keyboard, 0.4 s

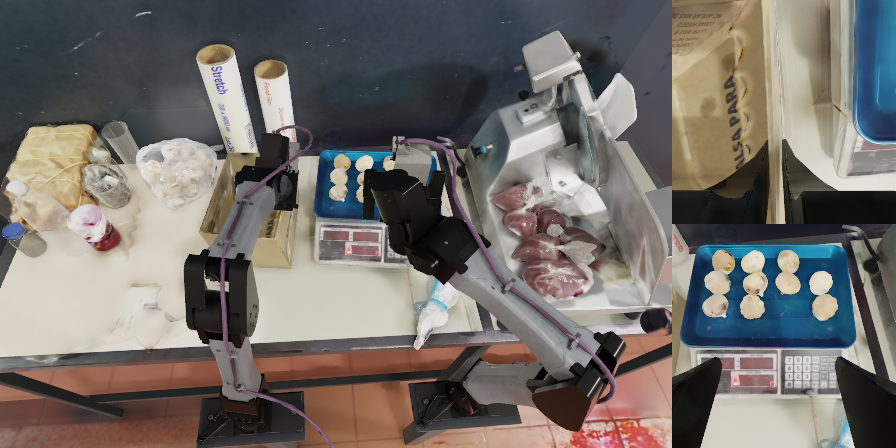R 112 621 470, 5 37 93, 100 -1 -5, 87. L -132 793 574, 7 82 56, 99 0 -12, 7. Camera 939, -1 84 55, 100 1 0

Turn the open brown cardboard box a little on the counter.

L> a1 r8 w3 q2 x7
